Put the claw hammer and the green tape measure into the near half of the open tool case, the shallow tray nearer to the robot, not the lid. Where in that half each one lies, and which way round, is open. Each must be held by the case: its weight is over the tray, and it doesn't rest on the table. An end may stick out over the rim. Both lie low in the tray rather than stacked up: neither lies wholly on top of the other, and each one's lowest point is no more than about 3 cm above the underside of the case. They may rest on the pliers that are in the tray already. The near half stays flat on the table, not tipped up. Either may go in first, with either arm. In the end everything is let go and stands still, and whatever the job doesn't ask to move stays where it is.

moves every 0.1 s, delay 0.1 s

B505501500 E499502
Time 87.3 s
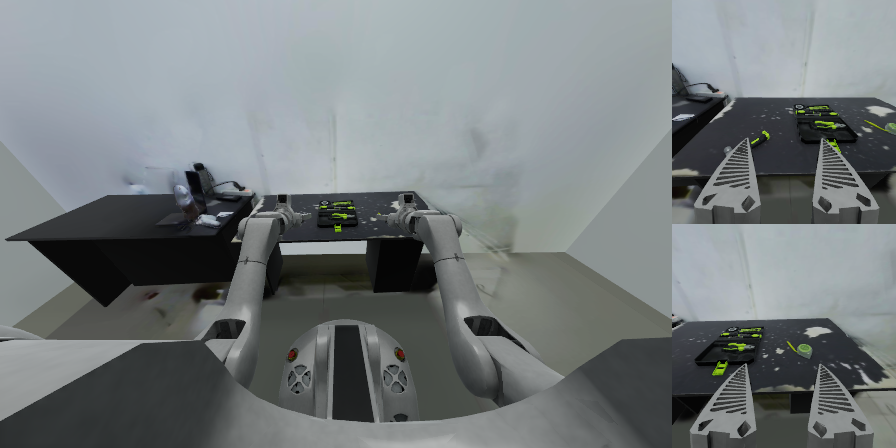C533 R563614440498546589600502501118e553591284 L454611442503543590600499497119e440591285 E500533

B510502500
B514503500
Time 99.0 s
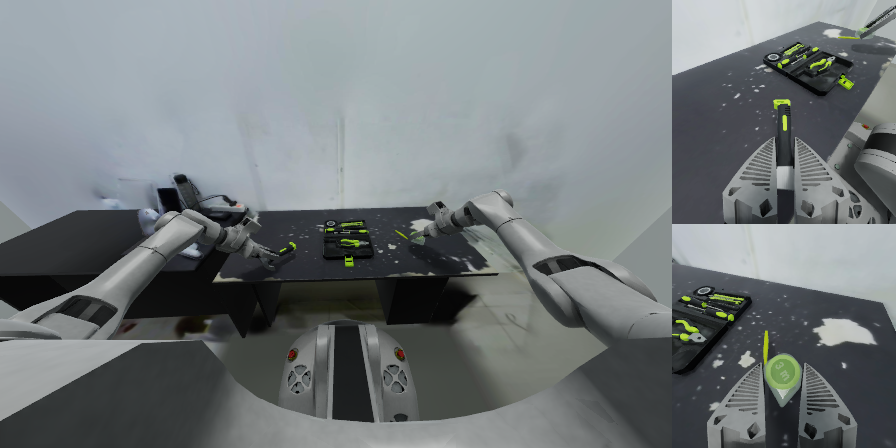C533 R594632431479577560594499535068e592569300 L436633404546577544570500428030e395556281 E500533

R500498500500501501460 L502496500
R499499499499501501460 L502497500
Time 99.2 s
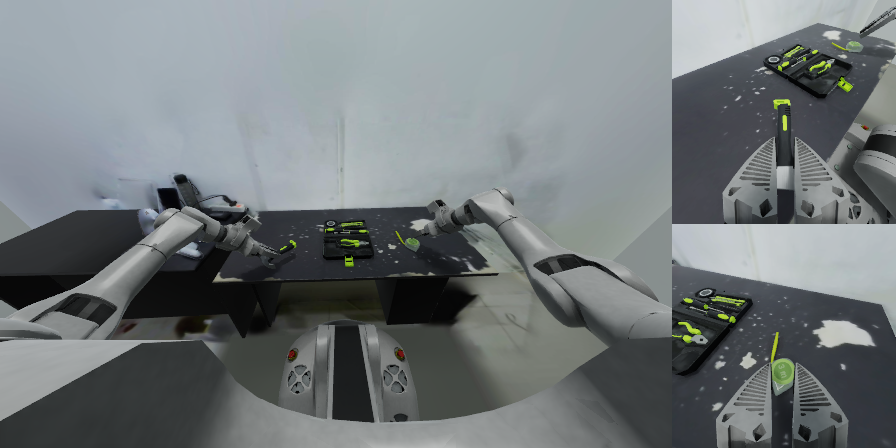C533 R594631431479577560594499535021e593569300 L436633404546577544570500428030e394556282 E500533

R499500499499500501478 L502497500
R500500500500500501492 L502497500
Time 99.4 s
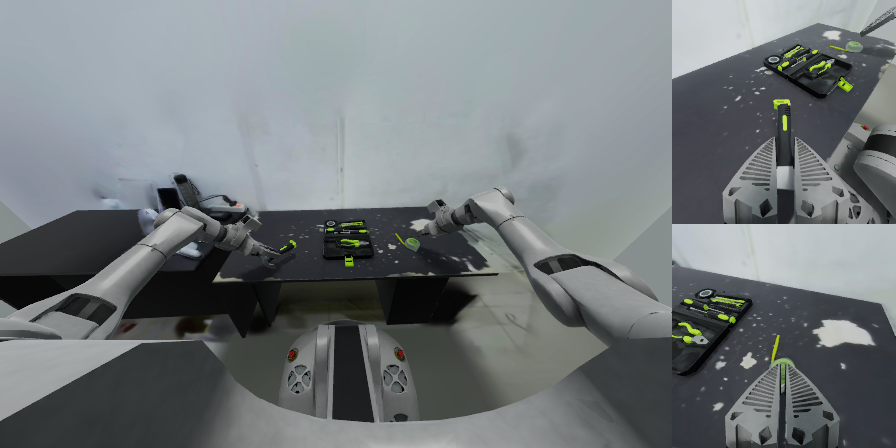C533 R594631431479577560594499534000e593568300 L436633404546577544570500428030e394556282 E500533

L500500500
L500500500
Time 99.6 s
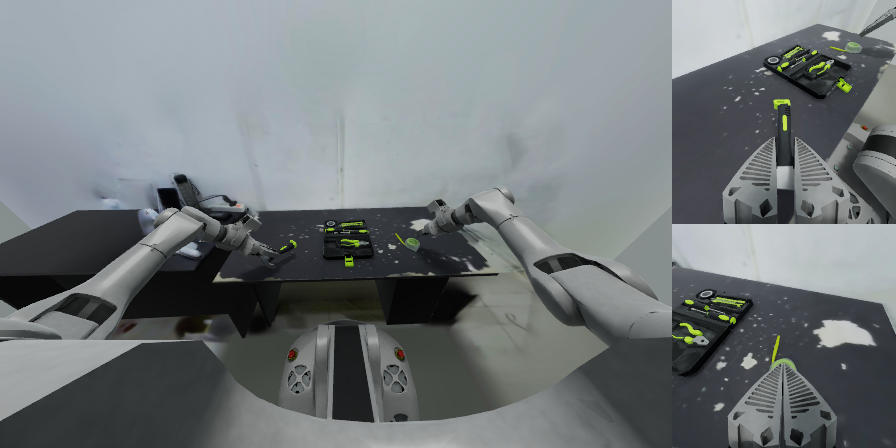C533 R594631431478577560594500535000e593568300 L436632404546577544570499428030e394556282 E500533

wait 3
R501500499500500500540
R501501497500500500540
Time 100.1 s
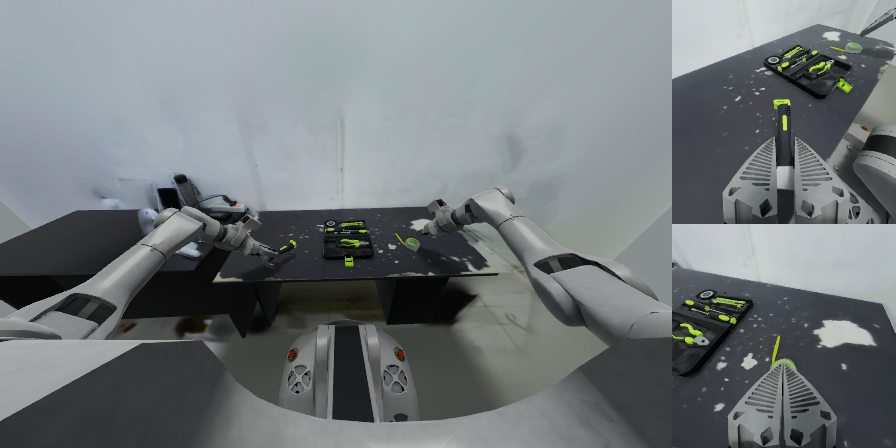C533 R594631431478577560594500534010e593568300 L436632404546577544570499428030e394556282 E500533

R501501496500500500540
R501502495500500499540
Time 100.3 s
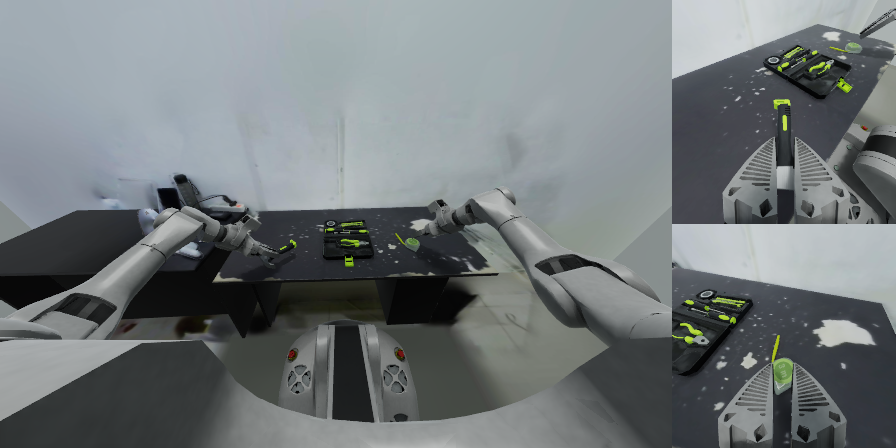C533 R594631430478577560594500535042e593569299 L436632404546577544570499428030e394556282 E500533

R502502495500500499540
R503503494499501500540
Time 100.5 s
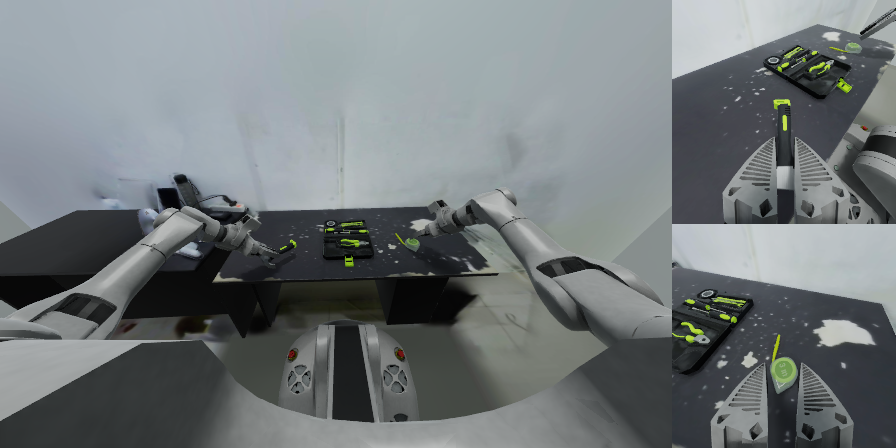C533 R594631429478577560594499535066e593569299 L436632404546577544570499428030e394556282 E500533

R503503495499501500526
R503502495500500500513
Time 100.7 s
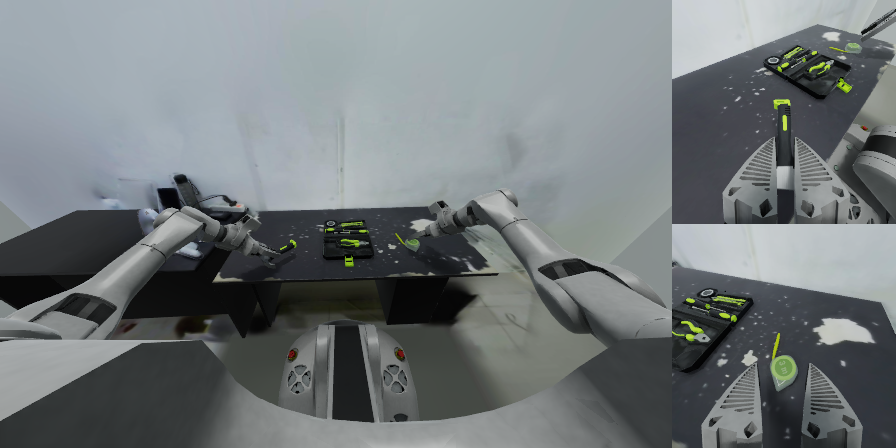C533 R595632428478577560594500534096e594570298 L436632404546577544570499428030e394556282 E500533

R500512503
R497523511
